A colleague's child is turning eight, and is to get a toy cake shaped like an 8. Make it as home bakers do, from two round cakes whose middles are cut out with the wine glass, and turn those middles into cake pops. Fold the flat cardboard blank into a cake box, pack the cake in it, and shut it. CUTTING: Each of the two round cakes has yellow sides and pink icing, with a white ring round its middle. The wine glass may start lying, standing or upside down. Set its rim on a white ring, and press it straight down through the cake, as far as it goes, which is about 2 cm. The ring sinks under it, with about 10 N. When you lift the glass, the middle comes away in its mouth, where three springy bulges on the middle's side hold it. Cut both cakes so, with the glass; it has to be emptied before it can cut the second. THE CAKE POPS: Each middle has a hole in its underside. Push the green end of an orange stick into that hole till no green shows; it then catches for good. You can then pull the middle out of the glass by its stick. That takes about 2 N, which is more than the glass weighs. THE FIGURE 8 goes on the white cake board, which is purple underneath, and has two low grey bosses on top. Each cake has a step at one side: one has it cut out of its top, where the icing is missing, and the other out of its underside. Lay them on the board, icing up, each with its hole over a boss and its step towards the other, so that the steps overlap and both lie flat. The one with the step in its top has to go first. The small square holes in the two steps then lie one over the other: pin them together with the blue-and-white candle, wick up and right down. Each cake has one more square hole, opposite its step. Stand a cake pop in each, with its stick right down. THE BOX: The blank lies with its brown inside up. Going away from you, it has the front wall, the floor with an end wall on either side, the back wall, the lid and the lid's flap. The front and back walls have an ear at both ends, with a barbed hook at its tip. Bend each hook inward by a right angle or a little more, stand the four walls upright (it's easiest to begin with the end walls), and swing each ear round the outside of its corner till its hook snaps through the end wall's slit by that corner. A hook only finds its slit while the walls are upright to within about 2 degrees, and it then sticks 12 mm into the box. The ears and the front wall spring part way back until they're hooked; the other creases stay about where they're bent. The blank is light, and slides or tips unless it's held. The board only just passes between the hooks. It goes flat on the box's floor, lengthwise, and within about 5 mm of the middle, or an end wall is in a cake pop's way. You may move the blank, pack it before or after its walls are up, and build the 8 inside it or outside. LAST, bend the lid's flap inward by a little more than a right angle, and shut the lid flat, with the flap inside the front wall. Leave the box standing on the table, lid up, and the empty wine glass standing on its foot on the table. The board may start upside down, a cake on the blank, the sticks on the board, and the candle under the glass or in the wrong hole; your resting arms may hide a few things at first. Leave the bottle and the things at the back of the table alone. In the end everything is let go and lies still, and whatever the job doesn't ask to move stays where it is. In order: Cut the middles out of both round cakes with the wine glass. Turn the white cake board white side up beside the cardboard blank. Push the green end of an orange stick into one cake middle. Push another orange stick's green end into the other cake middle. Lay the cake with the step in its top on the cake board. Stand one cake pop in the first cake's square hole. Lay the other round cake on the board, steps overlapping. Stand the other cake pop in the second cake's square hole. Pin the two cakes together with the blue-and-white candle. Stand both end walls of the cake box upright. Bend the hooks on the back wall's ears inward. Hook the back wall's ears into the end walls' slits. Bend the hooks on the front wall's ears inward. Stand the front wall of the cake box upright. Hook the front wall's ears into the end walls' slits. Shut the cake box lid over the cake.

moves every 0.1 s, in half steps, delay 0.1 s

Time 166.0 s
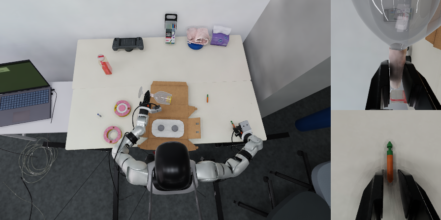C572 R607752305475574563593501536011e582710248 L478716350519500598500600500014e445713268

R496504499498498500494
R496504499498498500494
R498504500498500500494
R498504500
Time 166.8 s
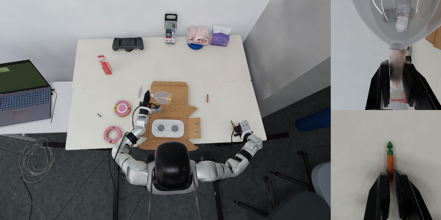C572 R607752305475574563593500537006e582710248 L478716350519500598500600500014e445713268

R499486498
R500470498
R500456500
R469436517507486497494
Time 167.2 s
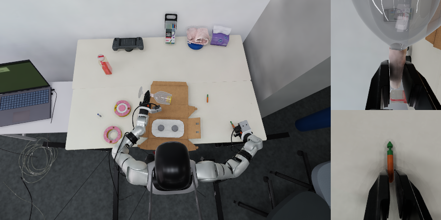C572 R606751304476576560593501536006e583710246 L478716350519500598500600500014e445713268

R435424532512472494494
R417432538514466495494
R418446536512468494494
R420458533509472496494e506490501
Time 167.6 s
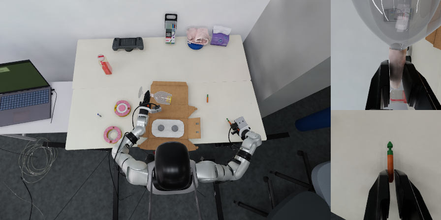C572 R597742308469575559587498549006e583709244 L478716350519500598500600500014e445713268

R421462531509472496494e505490505
R421460531509472496494
R423462531509474496494
R423460531510474494494
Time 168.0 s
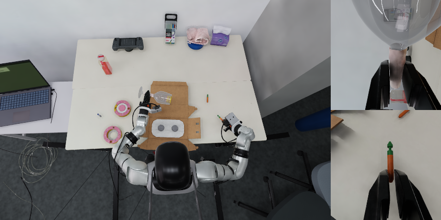C572 R583737312461574556578494562006e584708246 L478716350519500598500600500014e445713268

R423462531510474494494
R425462530509474496494
R426464528509474496494
R426464528507474496494
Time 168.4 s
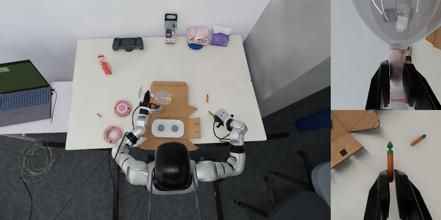C572 R570732317455573552567489573006e583707251 L478716350519500598500600500014e445713268

R426466528507474496494
R426466526507474496494
R427470524507474496494
R426468526507474496494
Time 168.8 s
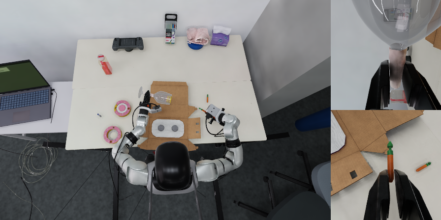C572 R555726323448572546553484584006e582705260 L478716350519500598500600500014e445713268

R426468526507474496494
R426470526505476495494
R429472524505476495494
R432474525506478493494
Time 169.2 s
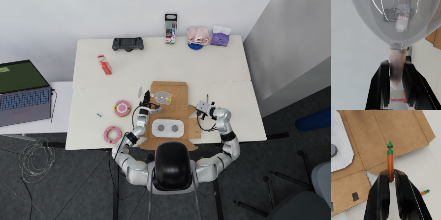C572 R541721327443572540538480590006e579703269 L478716350519500598500600500014e445713268

R439478525505478495494
R446480522505482495494
R457482519505486497494
R470484515507490497494
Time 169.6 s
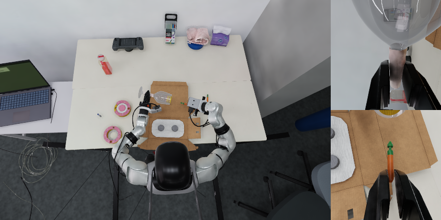C572 R532719330441573535527478594006e575701276 L478716350519500598500600500014e445713268

R476486513506494499494
R476486513
R478484513
R482484514
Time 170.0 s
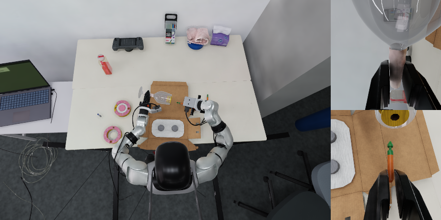C572 R527719331440573532523477595006e572700279 L478716350519500598500600500014e445713268

R485484513
R483482512
R483482512
R487482513
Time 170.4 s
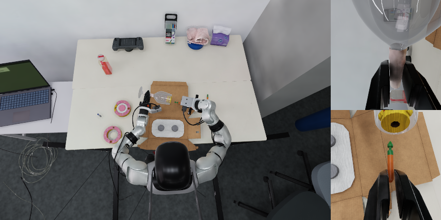C572 R525719331440574532523477595006e570700281 L478716350519500598500600500014e445713268

R493484513
R498484510
R498482510
R498480510505500503494
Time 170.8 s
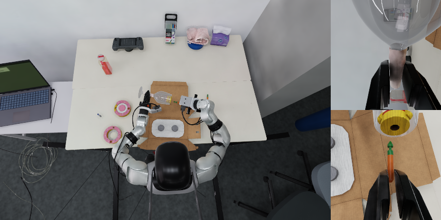C572 R524719332441574532523477595006e569700281 L478716350519500598500600500014e445713268

R498480508
R499484506
R499490504
R498492501
